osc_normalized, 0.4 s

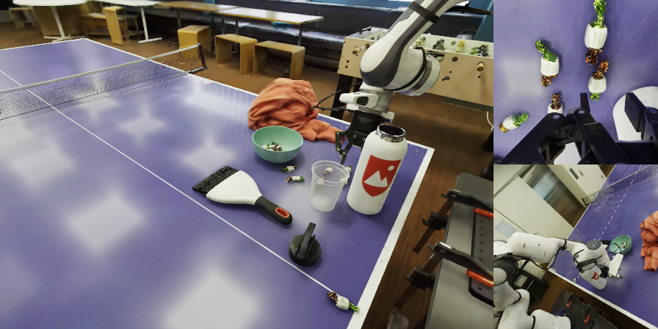R 460 -104 56, -3 37 -93, -100 -6 1, 41. Camera 328 588 506, 48 -65 -58, -79 -61 2

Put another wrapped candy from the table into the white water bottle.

[-0.003, 0.051, -0.131, 0.000, 0.000, 0.000, 0.04]
